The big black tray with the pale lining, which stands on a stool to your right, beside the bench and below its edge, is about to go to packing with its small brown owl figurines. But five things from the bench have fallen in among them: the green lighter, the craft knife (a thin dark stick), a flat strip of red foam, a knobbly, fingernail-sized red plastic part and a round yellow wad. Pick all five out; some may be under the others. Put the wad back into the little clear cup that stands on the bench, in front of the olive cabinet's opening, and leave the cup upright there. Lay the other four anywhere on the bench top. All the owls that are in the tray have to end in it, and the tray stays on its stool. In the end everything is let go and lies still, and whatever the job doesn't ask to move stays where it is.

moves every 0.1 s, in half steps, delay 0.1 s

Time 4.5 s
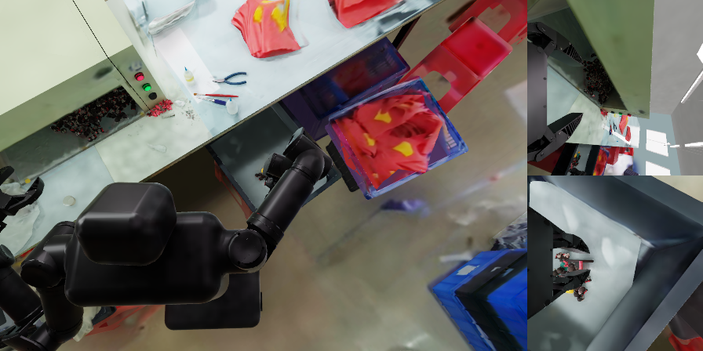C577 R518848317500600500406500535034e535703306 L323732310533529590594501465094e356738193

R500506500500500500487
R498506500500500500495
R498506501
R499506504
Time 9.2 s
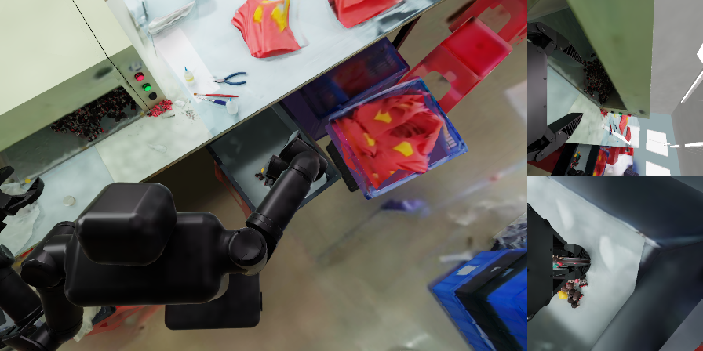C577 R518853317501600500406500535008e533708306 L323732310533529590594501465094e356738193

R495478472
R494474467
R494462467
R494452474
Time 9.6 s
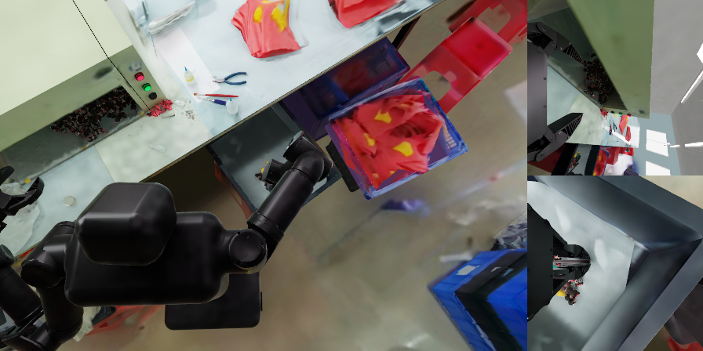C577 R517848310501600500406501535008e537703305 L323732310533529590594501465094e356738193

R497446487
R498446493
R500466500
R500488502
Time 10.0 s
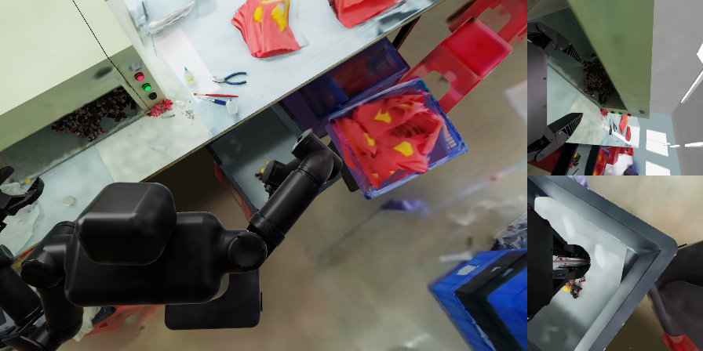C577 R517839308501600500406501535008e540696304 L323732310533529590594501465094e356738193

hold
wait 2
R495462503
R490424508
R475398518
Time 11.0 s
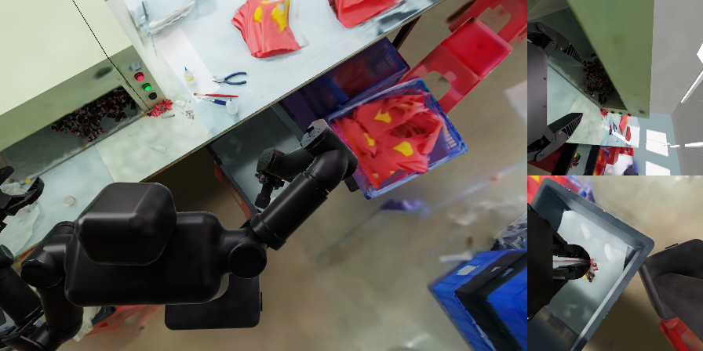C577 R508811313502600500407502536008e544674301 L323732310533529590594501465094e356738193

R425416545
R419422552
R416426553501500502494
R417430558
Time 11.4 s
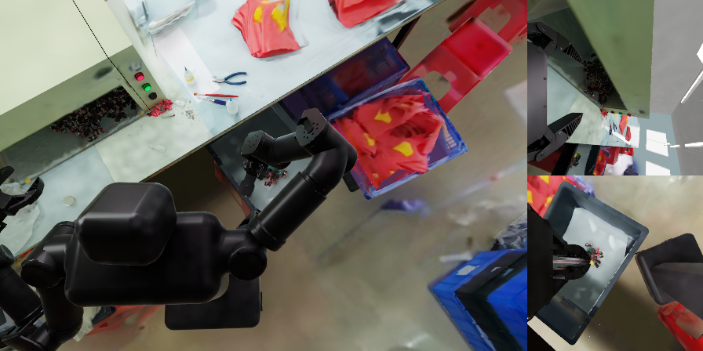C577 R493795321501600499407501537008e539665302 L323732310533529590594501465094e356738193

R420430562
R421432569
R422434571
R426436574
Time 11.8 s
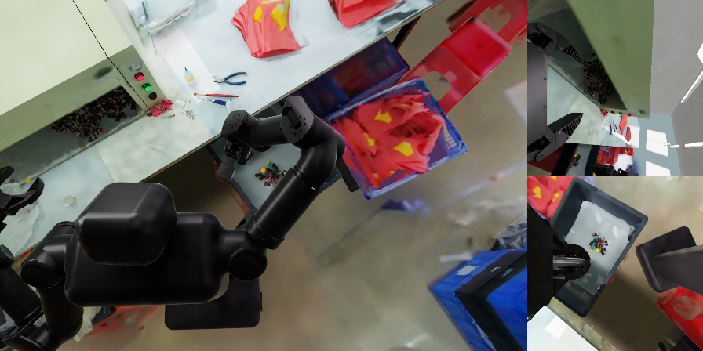C577 R480784332501600498407501537008e532661305 L323732310533529590594501465094e356738193

R427436577504500501494
R427436578
R428438575
R435444568502502500494
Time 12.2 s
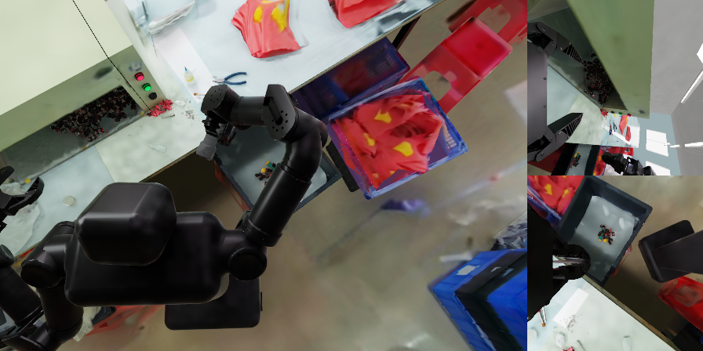C577 R466771346501600500407501537008e522658309 L323732310533529590594501465094e356738193

R441450562
R459480541
R473504526
R482520514
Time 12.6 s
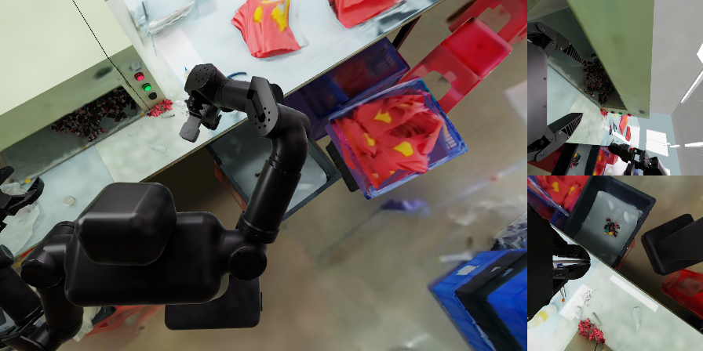C577 R456764357501600501407500538008e514658313 L323732310533529590594501465094e356738193

R480518515
R480520514
R482520514
R485524511e493532513
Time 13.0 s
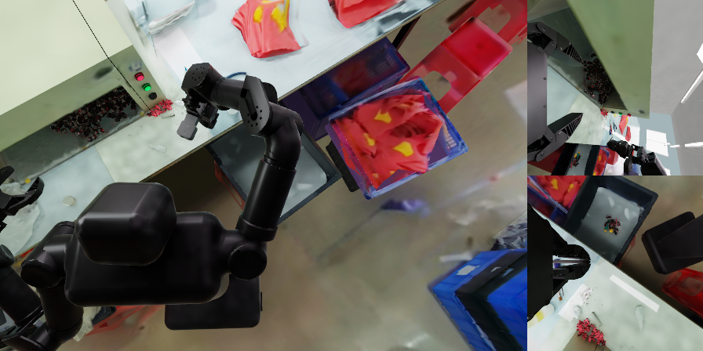C577 R453768360501600500407501538008e510662315 L323732310533529590594501465094e356738193

R485526511e497534512
R488528505
R492526506
R493528502
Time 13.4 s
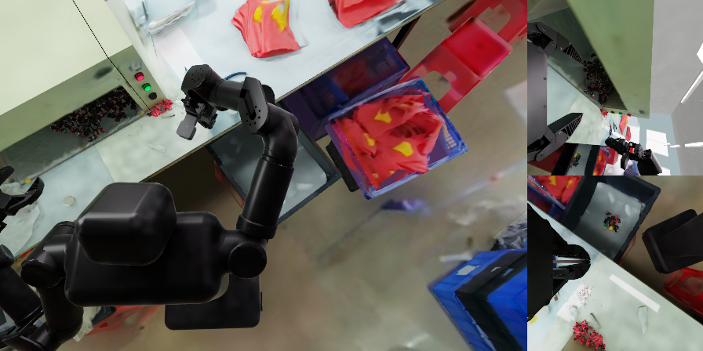C577 R452773361501600500407501538008e509667317 L323732310533529590594501465094e356738193

R496528501
R498524500
R498520501e505526503
R498512501500500502514e507522504
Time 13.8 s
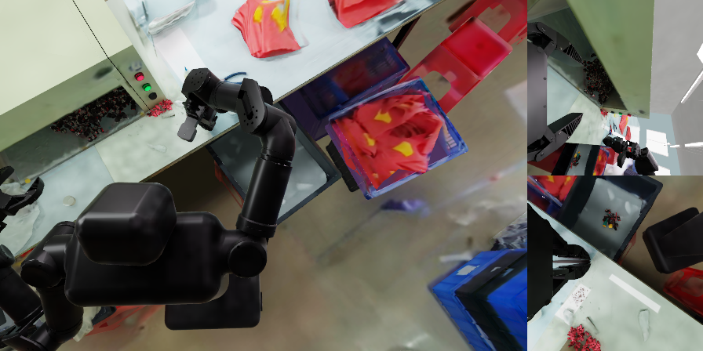C577 R451777362501600500407501537008e508670318 L323732310533529590594501465094e356738193

R496506499498500501510
R498500501500500500508
hold
R496500499
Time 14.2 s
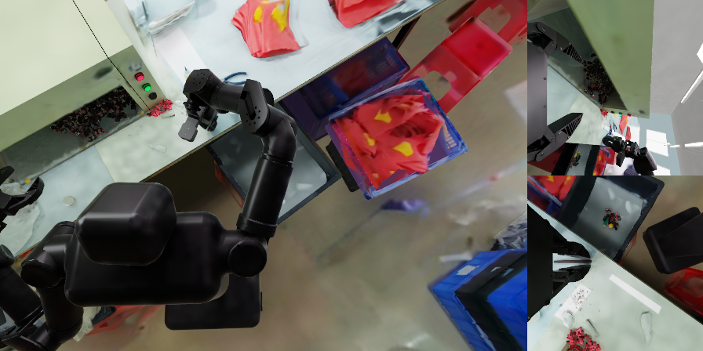C577 R451779362501600500407501537016e509671318 L323732310533529590594501465094e356738193

R496500499
hold
R503468495
R510436492500504502500
R537424485501520502511
R561432470502534500511
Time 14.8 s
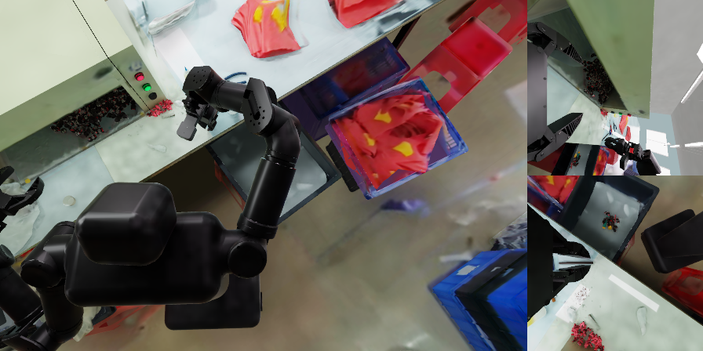C577 R453771360500600500409500541017e513667316 L323732310533529590594501465094e356738193

R575442457500536498519
R575446455500536498514
R575446455500538500519
R576446453500538500513
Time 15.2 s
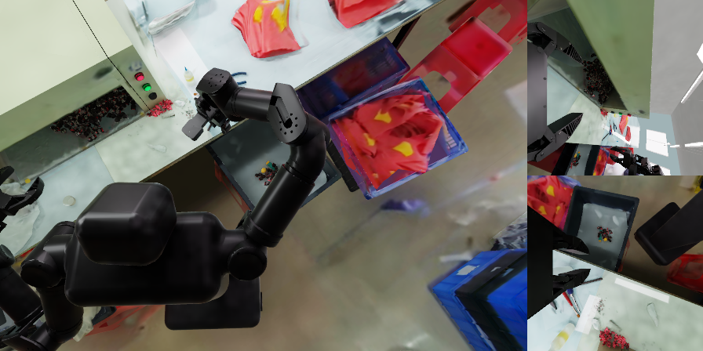C577 R467759353500600500423500563036e528658306 L323732310533529590594501465094e356738193

R573448456500536500517
R568452459500534500512
R541472477500520500508
R513490491
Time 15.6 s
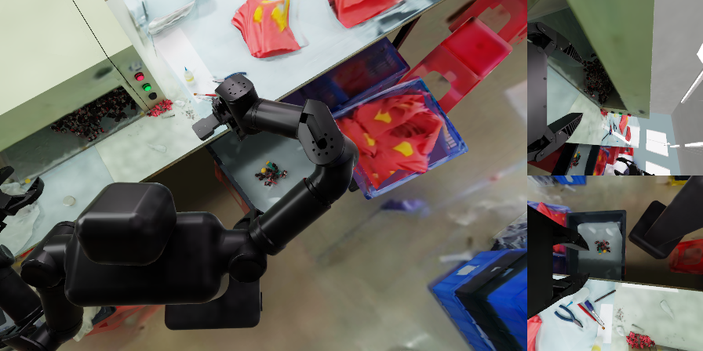C577 R481749345500600500441500581054e540653295 L323732310533529590594501465094e356738193

hold
hold
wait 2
R500508500498502501500e500504502
R496532501494508507500e499514510
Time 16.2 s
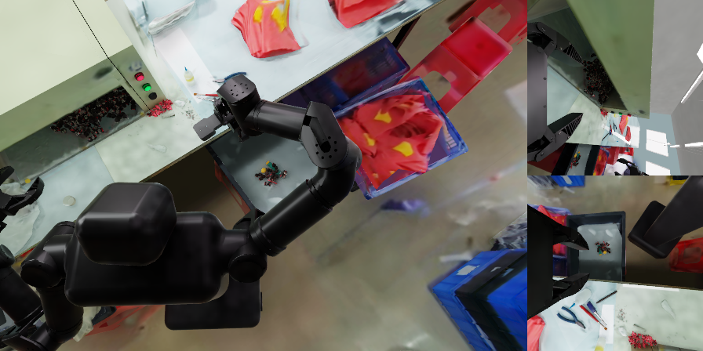C577 R481749344500600500441500581054e541653294 L323732310533529590594501465094e356738193

R493568502490518514500e497530522
R494604500487528519500e494546532
R498632500485536519500e493560537
R510656494485544517500e490572541
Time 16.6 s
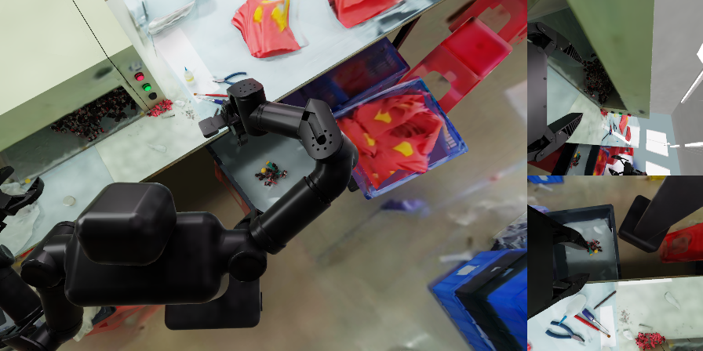C577 R479764345488599494455499589054e541659298 L323732310533529590594501465094e356738193

R526674488486552513500e490584539
R549686479486556505500e492592533
R570692466490556498500e491598527
R590692453493556488500e491600518
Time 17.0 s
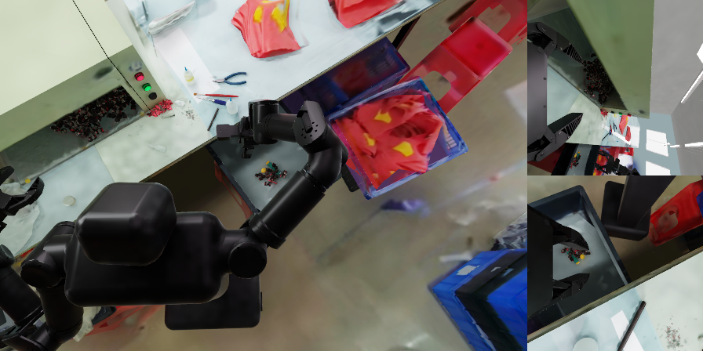C577 R485798343477597494491504600054e539675305 L323732310533529590594501465094e356738193

R606682438494552482500e491598510
R613662429498544477500e491590504
R612636425498536475500e493580496
R599606428500528475500e494568492
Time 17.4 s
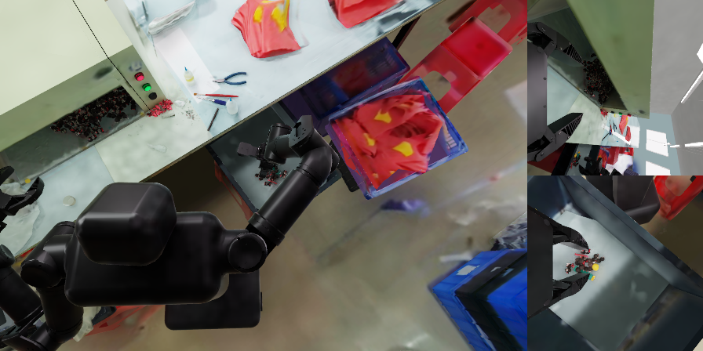C577 R506832332488599499527504596054e537693307 L323732310533529590594501465094e356738193

R578576443501520480500e496550493
R549544463499510487500e497530495
R520518486e498512500
R502504499
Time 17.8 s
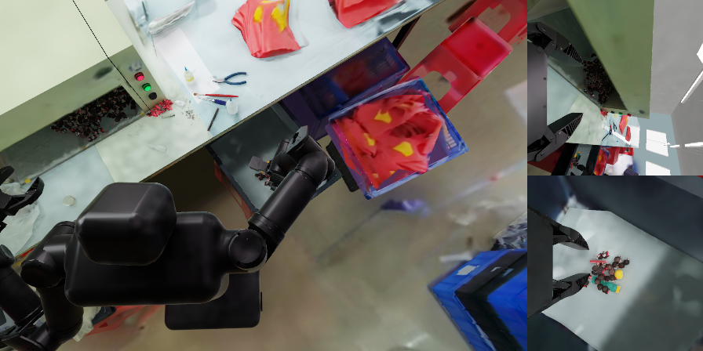C577 R519845322500600500539501592054e537702305 L323732310533529590594501465094e356738193

hold
hold
hold
R502504499500500500484
R503506497500502500484
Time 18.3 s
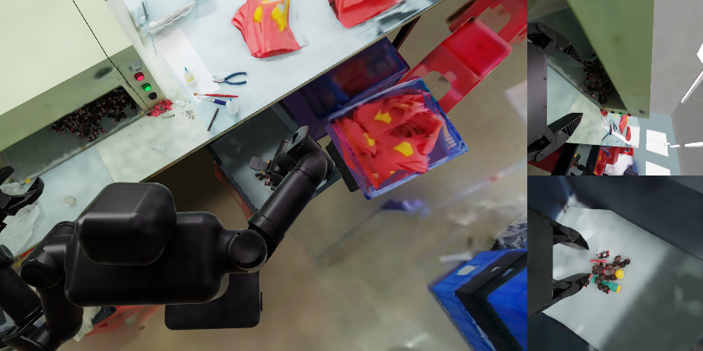C577 R519846322500600500539500592053e537703305 L323732310533529590594501465094e356738193

R503510495500502500471
R503510497500502500479
R502510499500502500478
R500512502502500500486
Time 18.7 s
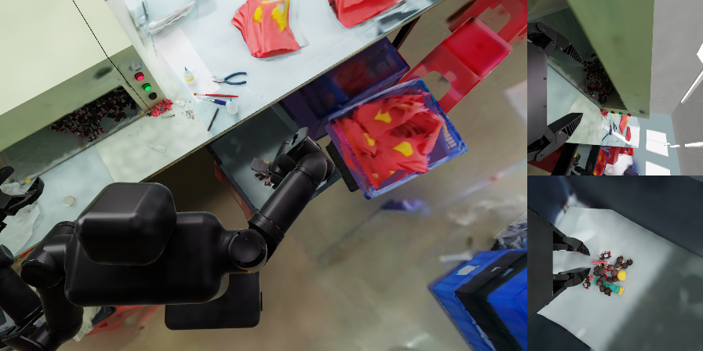C577 R520847321501600499540500591026e537704305 L323732310533529590594501465094e356738193

R498516501502500500492
R498520501
R498524501
R498526501
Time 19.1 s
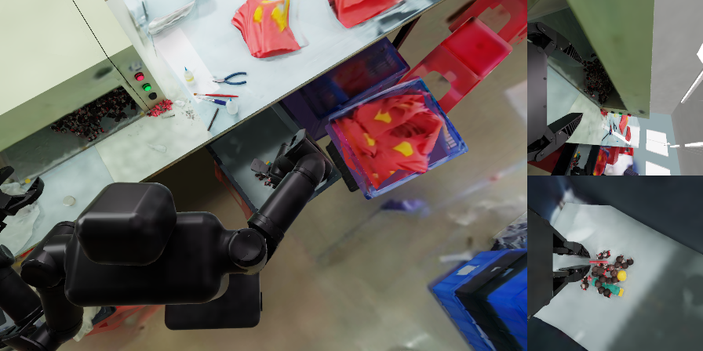C577 R520851321501600500541500591016e536707305 L323732310533529590594501465094e356738193

R493518502
R486510505
R488504505500500502485
R495502503500500502485
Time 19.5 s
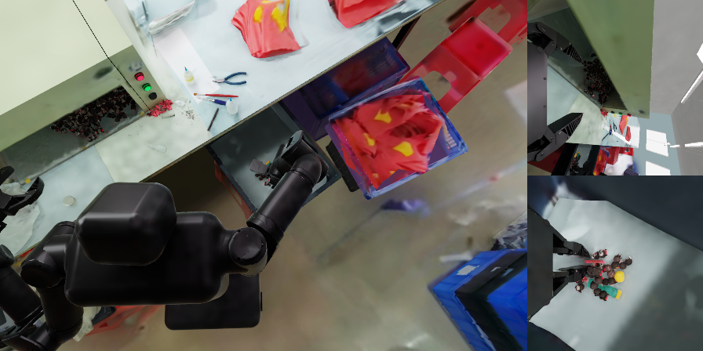C577 R519854322500600500541500591013e534710305 L323732310533529590594501465094e356738193

R500500500500500500490
R500500500500500500494
R500500500500500500494
R500500502500500500494
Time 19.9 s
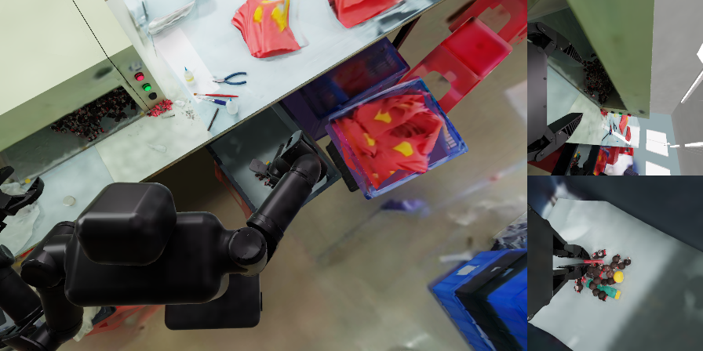C577 R519854322500600500541500591007e534710305 L323732310533529590594501465094e356738193

R505494497
R510488492
R513474491
R512466493
R506458500
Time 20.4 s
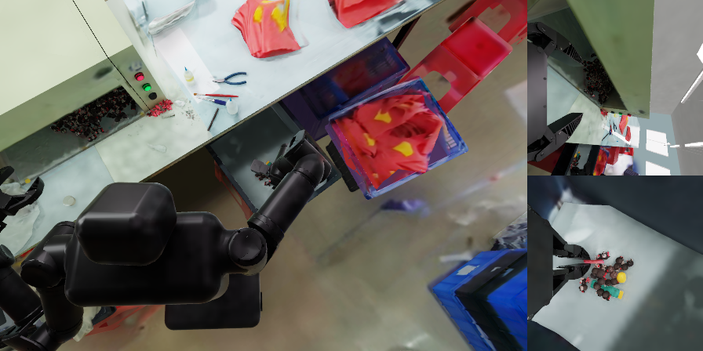C577 R520850320500600500541500591007e536707305 L323732310533529590594501465094e356738193

R504452499
R502450500
R502450500
R501470502
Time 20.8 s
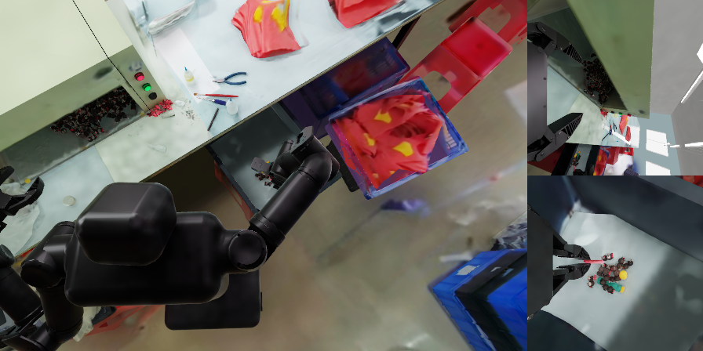C577 R521841320500600500541500591007e540699304 L323732310533529590594501465094e356738193

R501488502
hold
hold
hold
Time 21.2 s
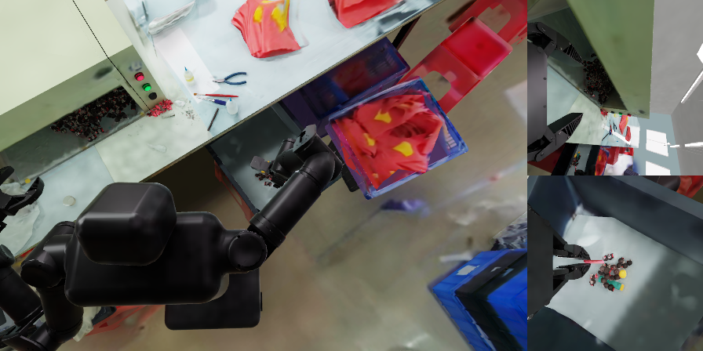C577 R521839320500600500541500591007e541695304 L323732310533529590594501465094e356738193

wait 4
R491464502500494500494
R480428505500488500494
R464402514501478502494
R457394514500470502494
R447398515500468500494
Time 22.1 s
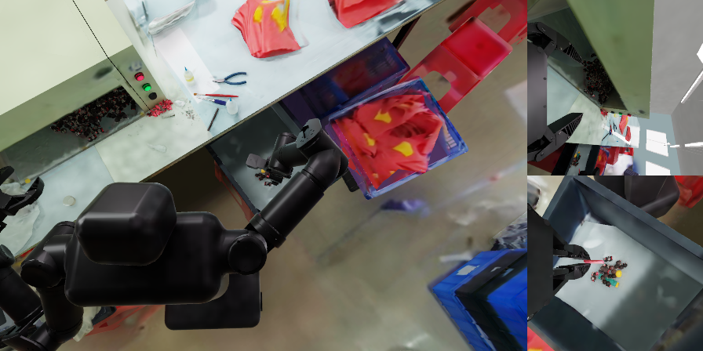C577 R516822322500600499527501596007e541683304 L323732310533529590594501465094e356738193

R435404521502466500494
R420416523500466502494
R413424526500466500494
R406432530502464500494
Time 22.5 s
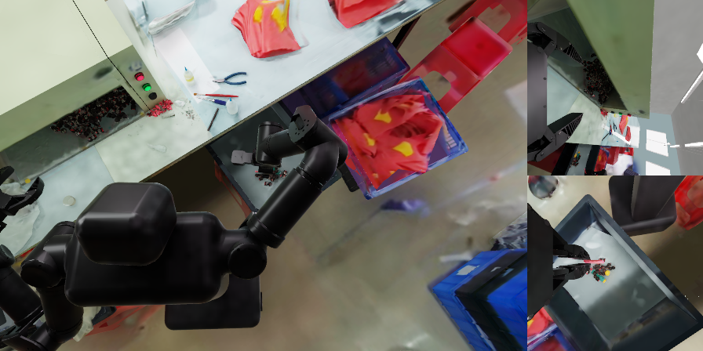C577 R504806325500600499507501600007e536670306 L323732310533529590594501465094e356738193

R404438529502464500494
R405440532500466500494
R405438534500466500494
R409438543502466500494
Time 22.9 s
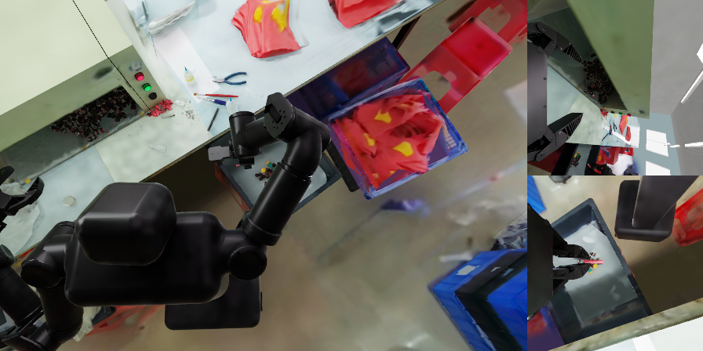C577 R483792331501600499480501598007e522660310 L323732310533529590594501465094e356738193

R409436549502466500494
R414436557502466500494
R415438561501466502494
R420438564501468502494
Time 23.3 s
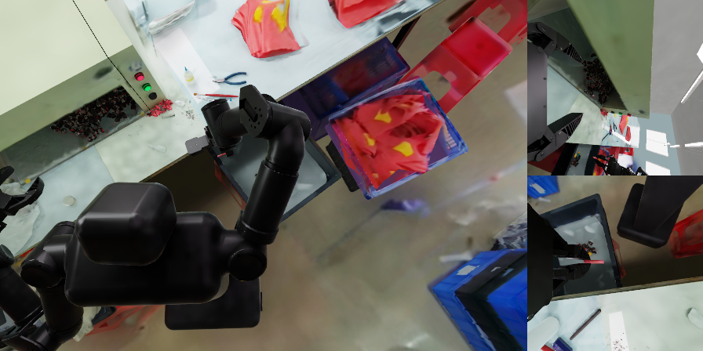C577 R468782340501600499459501591007e512654311 L323732310533529590594501465094e356738193

R422438565502468500494
R419438566502466500494e471506509
R420438564502466500494e476516513
R426446556500472502494
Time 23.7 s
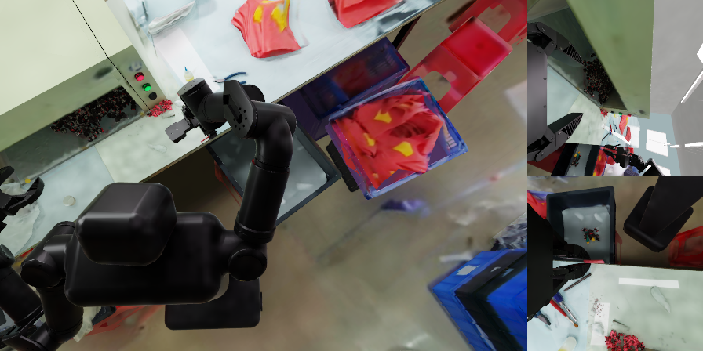C577 R451767354501600500436501577007e504652312 L323732310533529590594501465094e356738193

R433452551500474502494
R454482536501486502494
R472506522e494536515
R479520511e501544519
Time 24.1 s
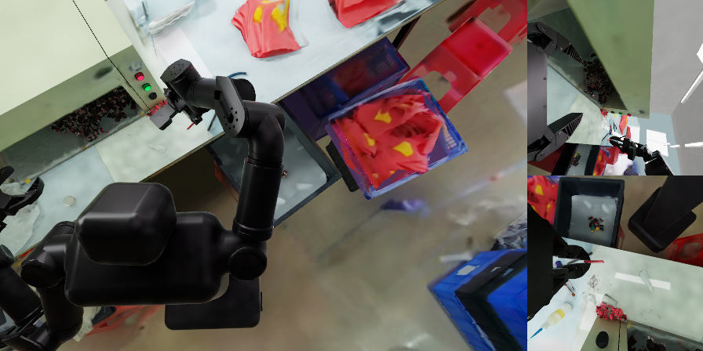C577 R442762362500600501428500569006e500655314 L323732310533529590594501465094e356738193

R477518511
R479518511
R479518511
R482522508e493540513
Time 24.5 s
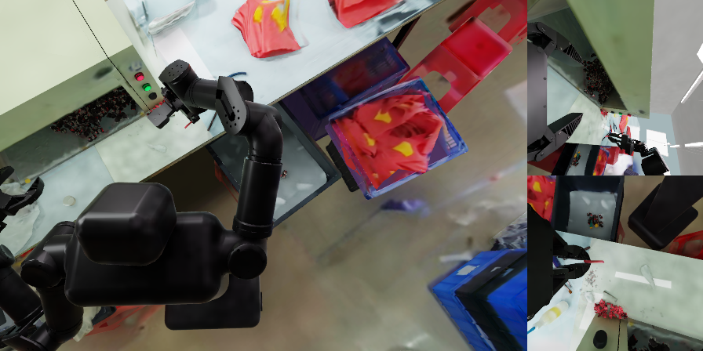C577 R439766364500600501428499570006e499662317 L323732310533529590594501465094e356738193

R483524508e499544514
R484526504
R488526505
R489528501
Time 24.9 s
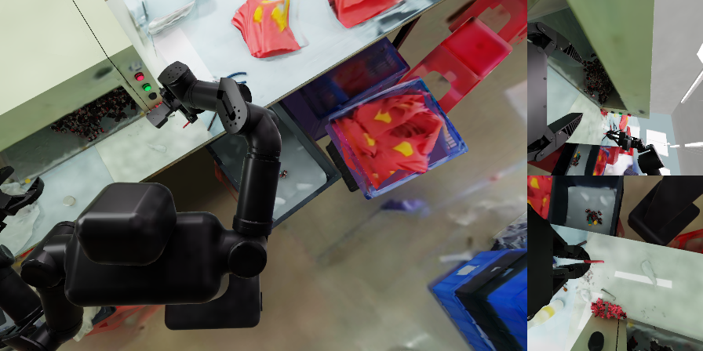C577 R437770366500600501428499570006e498669319 L323732310533529590594501465094e356738193

R492530500e500538508
R494530499e506542508
R495528495
R497522497
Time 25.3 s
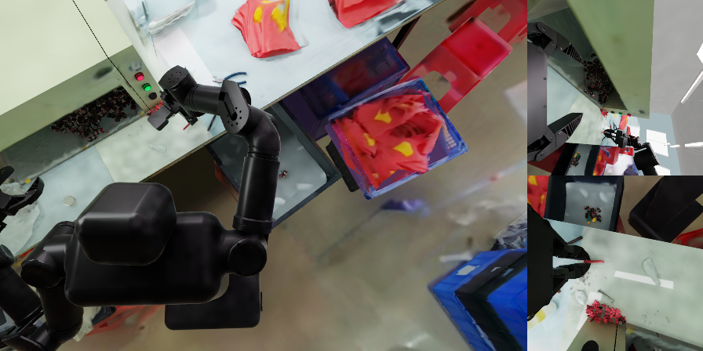C577 R435776366500600501428500569006e497675320 L323732310533529590594501465094e356738193

R498518500
R498512500498500500514
R497506497498500500512e504516501
R499502498500500500509e506514501
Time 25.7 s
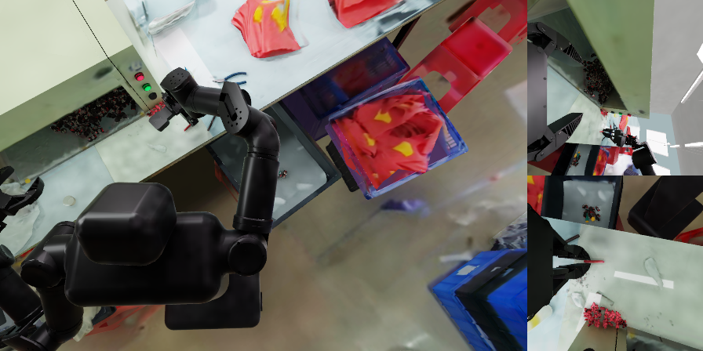C577 R436778367500600501428500569009e497677321 L323732310533529590594501465094e356738193

R497502495
R497502495
R497502497
hold
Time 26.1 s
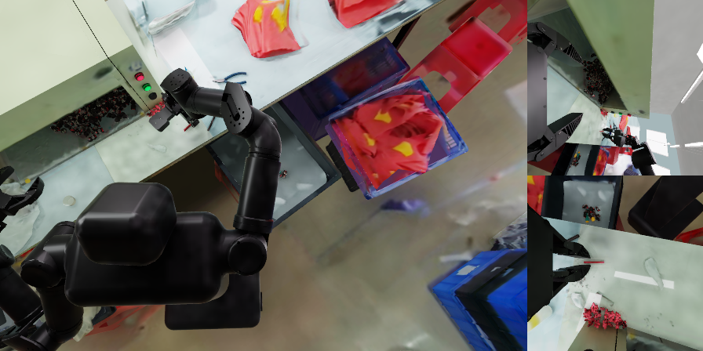C577 R436778367500600500428500570015e498677320 L323732310533529590594501465094e356738193

R505468497
R511436497500498500500
R545420493500488500508
R577426482500478500508
R599434477500474498513
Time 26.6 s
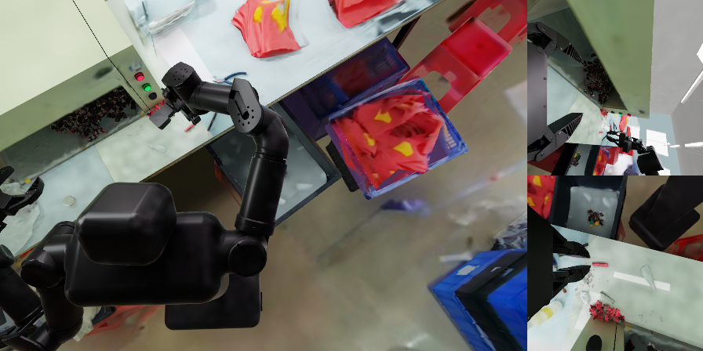C577 R441767365500600500424500565018e505671318 L323732310533529590594501465094e356738193

R597436475502474499510
R597438475502474500513
R597438475500474500510
R597438475500476500513
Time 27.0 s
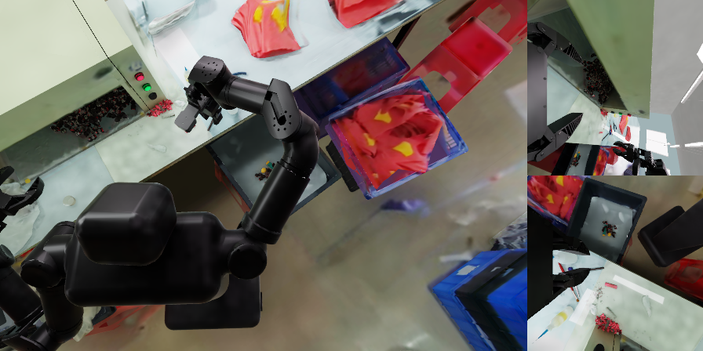C577 R461755360500600500413500549032e524662310 L323732310533529590594501465094e356738193

R597438477500476500509
R597438477500474500513
R597438477502474500509
R589442481502478500512
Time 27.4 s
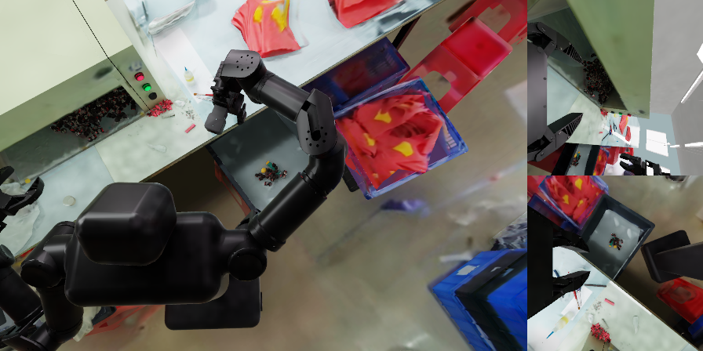C577 R480743354500600499405500531045e538659300 L323732310533529590594501465094e356738193

R582446484502482500508
R549470492502490499506
R518490501
hold
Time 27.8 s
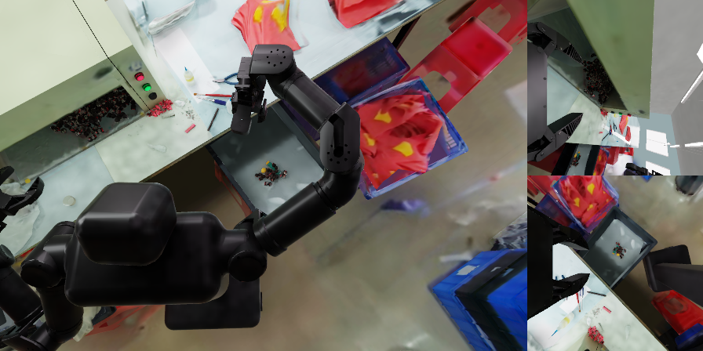C577 R493734351500600501402500521055e546659293 L323732310533529590594501465094e356738193

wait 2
R501506502e497500503
R503526511500502498500e493504511
R507556522501504496500e487510519
R515586531501506494500e480516530
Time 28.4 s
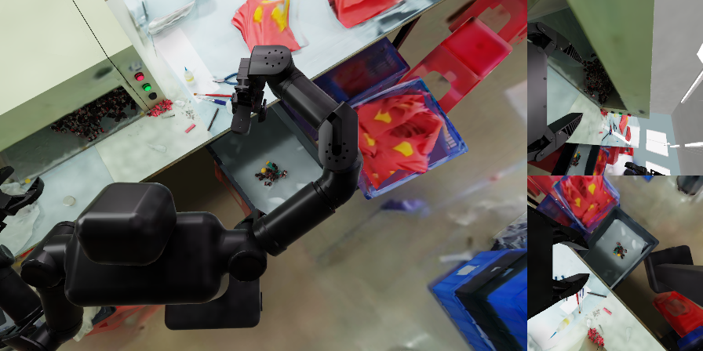C577 R493738353501600501402501521055e545660294 L323732310533529590594501465094e356738193

R522610536502504492500e472522536
R530630538504502491500e467528541
R538648538505498489500e464536547
R547658535505492487500e459546547
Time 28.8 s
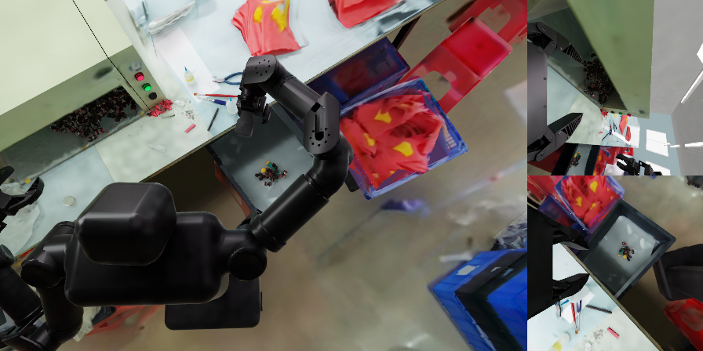C577 R497760361506600505403505522055e539664301 L323732310533529590594501465094e356738193

R550664529507486487500e455552546
R553666519507478487500e452558544
R551662509507468487500e450564541
R544656499504462491500e449568537
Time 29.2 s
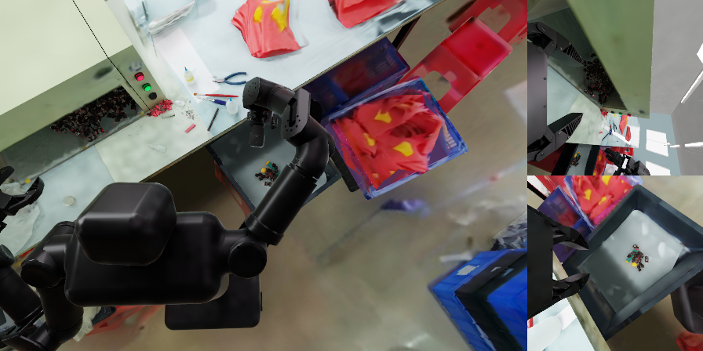C577 R506792368512598514401511509055e530674311 L323732310533529590594501465094e356738193

R533646486500456494500e447572530
R525636475495450495500e449574524
R513624464490446498500e450574518
R504612451487444501500e451570513
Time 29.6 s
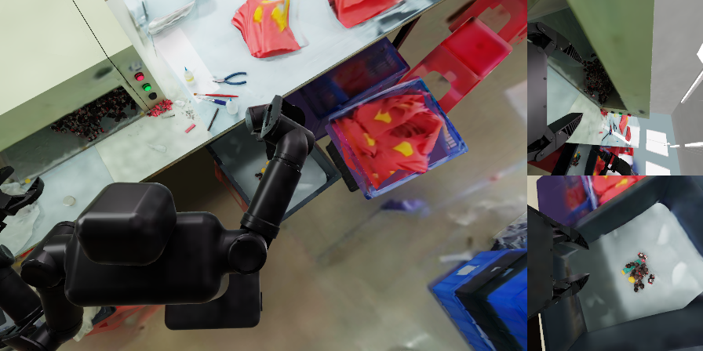C577 R511824364509598517406514470055e518690317 L323732310533529590594501465094e356738193

R496598443483446502500e455564505
R495584437481452503500e460560502
R490570442483458504500e465552499
R495554447483464502500e472542497
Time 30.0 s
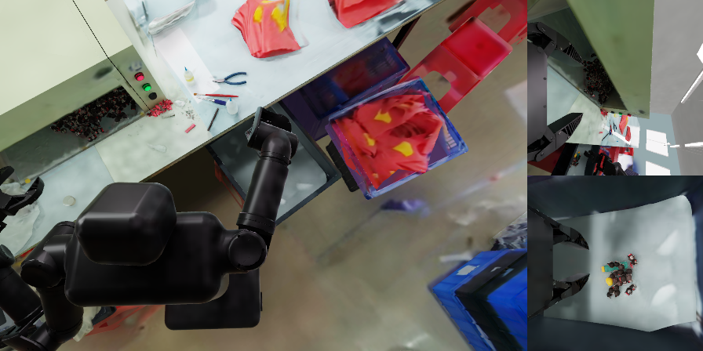C577 R509839354502600508420506441055e511700318 L323732310533529590594501465094e356738193

R494538457485474502500e480532497
R498522477493486502500e488518497
R500508492e496506499
hold
